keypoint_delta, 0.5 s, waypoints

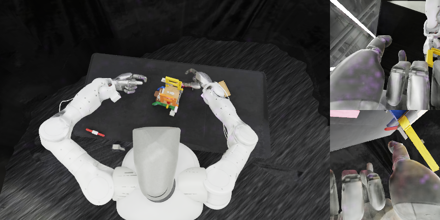R 123 1161 559, -75 63 22, -24 4 -97, 57, tips -53 -63 201, -50 -132 202, -24 -78 98, -3 -82 92, 18 -87 80. L -121 955 445, 92 -24 -31, 38 71 59, 30, tips -45 73 197, -45 111 197, -25 75 101, -5 78 96, 15 80 86. Camera 1288, -1 96 30, 100 1 0

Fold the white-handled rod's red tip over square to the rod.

R500375486490502485497491474t500500500i500501500r500500500 L500500500502503503498497498t500501500i500500500l500500500
